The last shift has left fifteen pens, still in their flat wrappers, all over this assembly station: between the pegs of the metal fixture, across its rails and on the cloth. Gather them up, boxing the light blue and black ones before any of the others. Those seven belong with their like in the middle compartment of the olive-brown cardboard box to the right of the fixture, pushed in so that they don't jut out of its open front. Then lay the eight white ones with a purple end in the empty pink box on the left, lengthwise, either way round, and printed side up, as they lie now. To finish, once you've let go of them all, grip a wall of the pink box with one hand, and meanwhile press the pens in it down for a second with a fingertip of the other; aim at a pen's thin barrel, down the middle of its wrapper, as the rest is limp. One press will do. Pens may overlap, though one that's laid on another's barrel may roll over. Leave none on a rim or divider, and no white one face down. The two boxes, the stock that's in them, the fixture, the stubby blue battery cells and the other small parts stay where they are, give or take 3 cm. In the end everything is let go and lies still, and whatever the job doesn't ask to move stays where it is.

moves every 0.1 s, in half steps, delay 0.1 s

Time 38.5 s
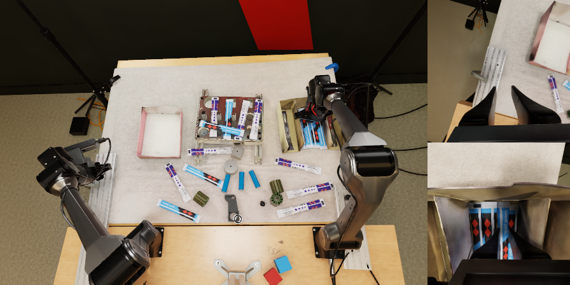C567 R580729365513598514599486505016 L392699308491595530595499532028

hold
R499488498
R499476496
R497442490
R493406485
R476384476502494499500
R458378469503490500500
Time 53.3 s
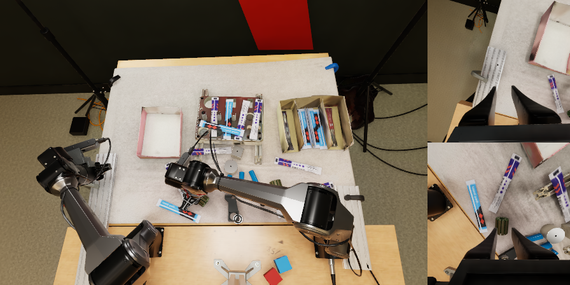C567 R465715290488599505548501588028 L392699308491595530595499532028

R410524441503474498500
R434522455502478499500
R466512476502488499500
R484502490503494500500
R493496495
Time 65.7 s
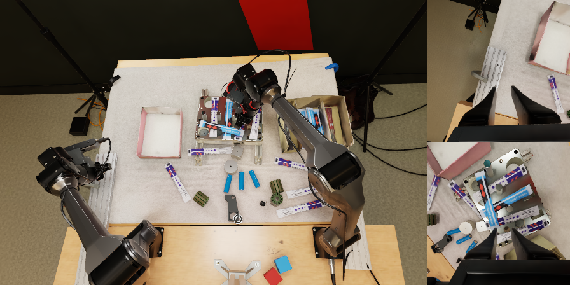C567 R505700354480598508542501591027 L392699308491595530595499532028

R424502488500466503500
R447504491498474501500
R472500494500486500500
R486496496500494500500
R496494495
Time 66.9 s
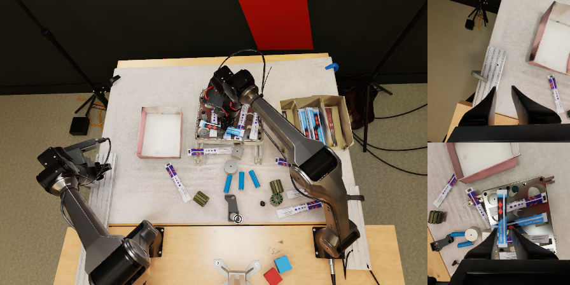C567 R497701353478598504528502596027 L392699308491595530595499532028

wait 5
R498512501
R496528501
R493554501
R491576502501498502500
R491574502
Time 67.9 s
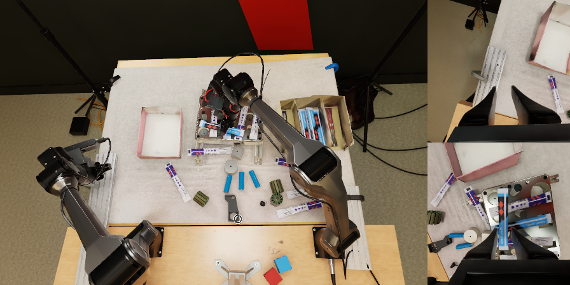C567 R496709353478598504528502596027 L392699308491595530595499532028

R492566503
R494546505
R495536504
R498526501498500501473
R499520498498500501473
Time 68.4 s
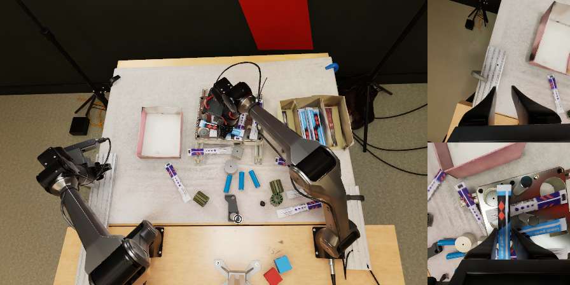C567 R495714353477597505527502596011 L392699308491595530595499532028

R500518500498500501486
R500516500499500498492
R502516499499500498492
R502516499499500498492
R502504499
R502492499
R500458500
R500422500
R502406499
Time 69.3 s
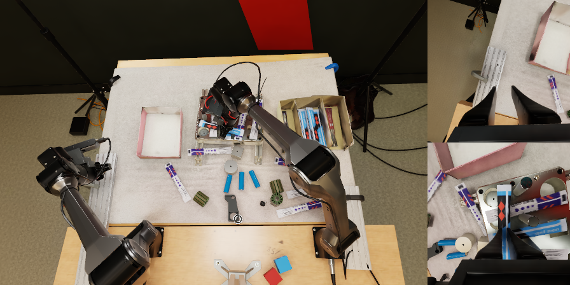C567 R495709354477597504527502596008 L392699308491595530595499532028

R503406498
R503438495
R503468495
R503488495
R503494498
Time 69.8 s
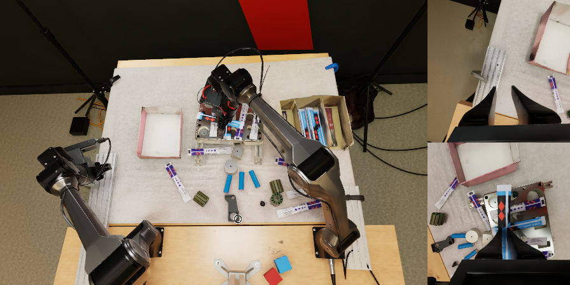C567 R495700354477597505527502596008 L392699308491595530595499532028

R502492499
R502492499
R502492499
R502494499
R500496500
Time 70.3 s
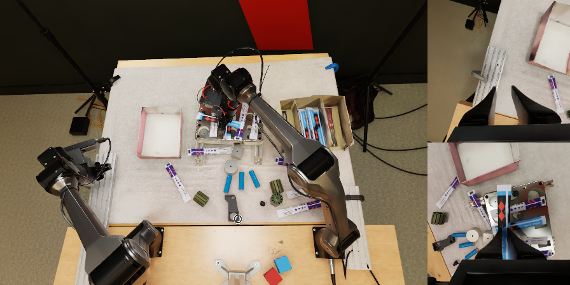C567 R495700353478597504527502596008 L392699308491595530595499532028

hold
hold
hold
hold
R518496501500508500492
R536494500500516500492
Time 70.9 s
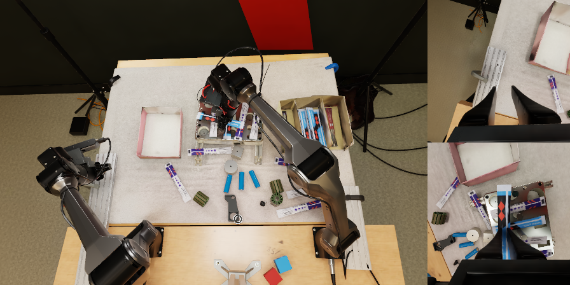C567 R495699353478597504528503596008 L392699308491595530595499532028

R570492501500530500492
R599490509503542500492
R619492516504552502492
R628496517506556501492
R626500515504556499492
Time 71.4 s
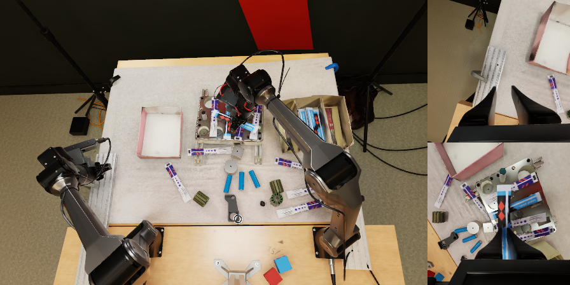C567 R515698352480598509554504584008 L392699308491595530595499532028

R625504513504554499492
R625508511504554499492
R627512509504554499492
R627514509504556499492
R627516509504556499492
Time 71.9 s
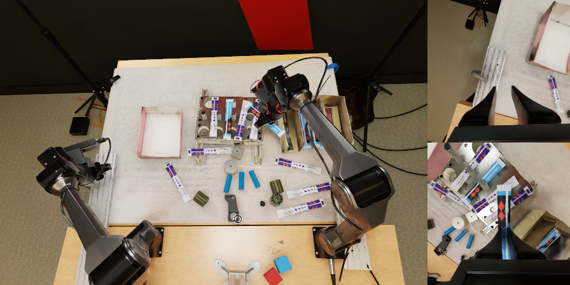C567 R537699352485598515578503562008 L392699308491595530595499532028

R627516509504554499492
R627516509504554499492
R627518507503554498492
R627518507503554498492
R623530505503552498492
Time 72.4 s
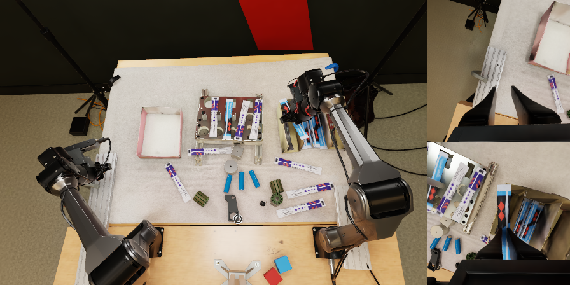C567 R561703353492598519595502530008 L392699308491595530595499532028

R619542506503550498492
R588570512503538498492
R560592519503526498492
R530602522502514499492
R516602520499508498492
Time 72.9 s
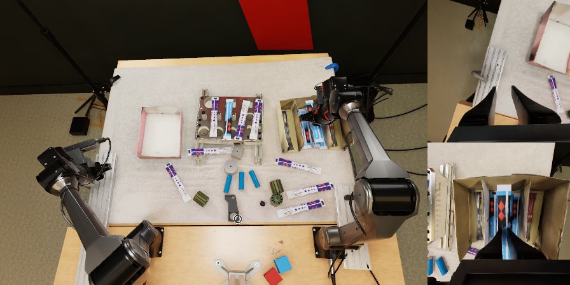C567 R576716355497598522600502507009 L392699308491595530595499532028

R512574516
R511548511
R512526506
R511514501
R512512499
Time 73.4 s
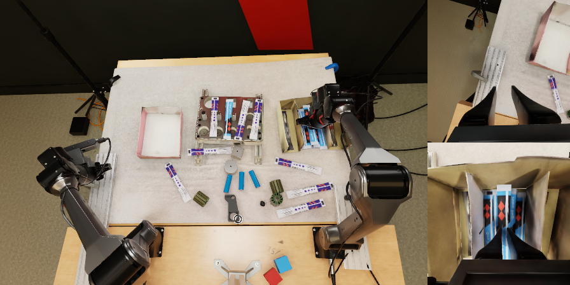C567 R576725357497598522600502507009 L392699308491595530595499532028

R512510496
R512510496
R512510496
R510508497
R507506499
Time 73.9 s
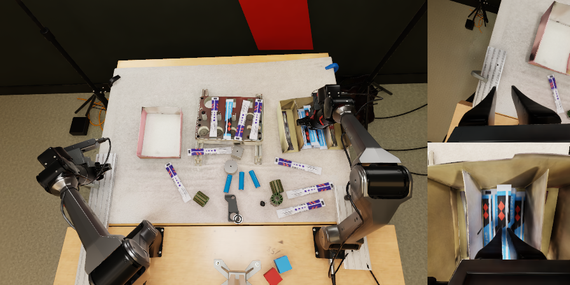C567 R577726357498598522600501505009 L392699308491595530595499532028

R503504500
hold
hold
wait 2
R500500500500500500514
R500500500500500500508
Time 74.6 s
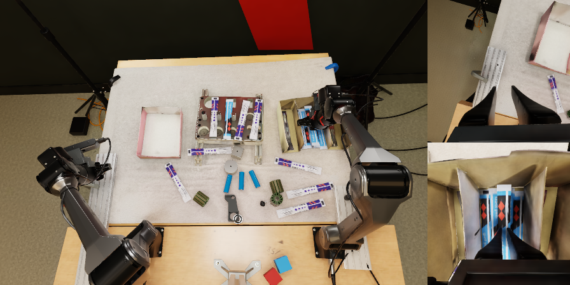C567 R577726357498598522600501505010 L392699308491595530595499532028

R500500500500500500505
hold
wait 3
R500488497
R501476494
R499442488
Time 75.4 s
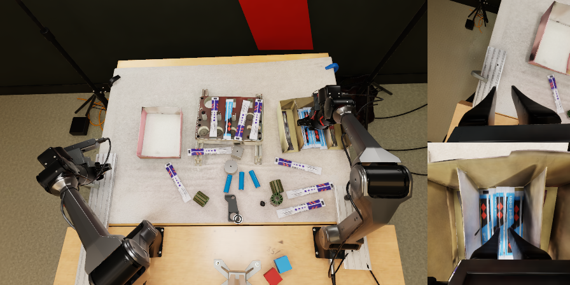C567 R577725356498598521600501505016 L392699308491595530595499532028

R498408481
R474390483
R450388486
R410414489503502500506
R378438494503504500506
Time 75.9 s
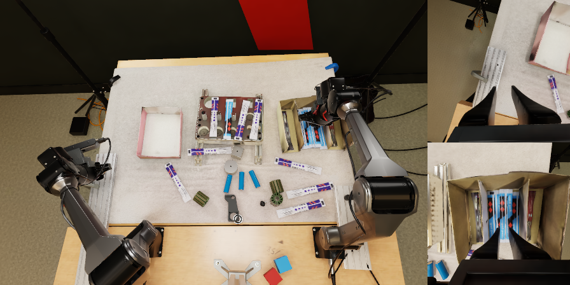C567 R572709354499598522600501504018 L392699308491595530595499532028

R358456497500506500508
R354462498500506500505
R352468500500506500506
R354474498500506500500
R354474498500506500500
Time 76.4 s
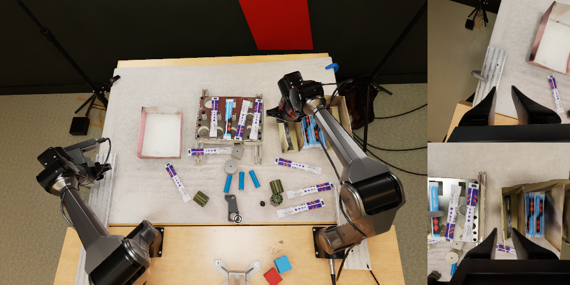C567 R540703355500597523600500500029 L392699308491595530595499532028

R354474498499508498500
R354474498499508498500
R352476497499508498500
R363488494499506498500
R373498493
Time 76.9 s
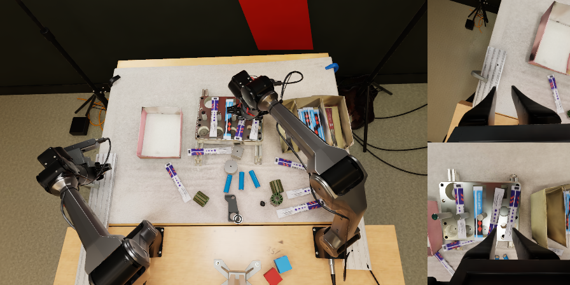C567 R510700356502597523600499495029 L392699308491595530595499532028

R407508492499504498500
R435512492
R467504493
R486496496
R495490497
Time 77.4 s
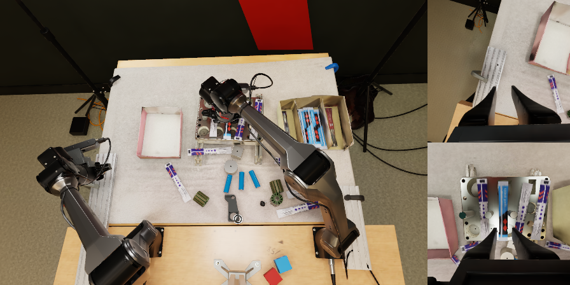C567 R499704355503598522600499494029 L392699308491595530595499532028

R498488497
R498488497
R499490496
R499492496
R499494498
